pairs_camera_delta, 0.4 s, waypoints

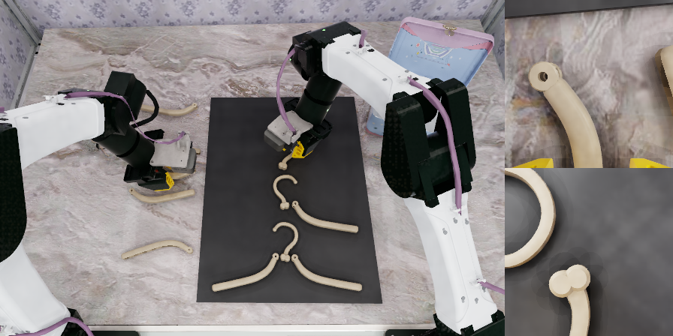R 81 -40 771, -30 70 65, -74 -60 30, 20. L -169 12 762, 39 42 82, -8 90 -43, 31. Camera 704, -2 -44 -90

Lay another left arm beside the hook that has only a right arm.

R: position x=+34 y=-47 z=-61 rotation rx=+6.9 ry=+3.5 rz=+9.6 grip=+1 | L: position x=-1 y=+7 z=+9 rotation rx=-1.9 ry=-0.3 rz=+0.2 grip=-31
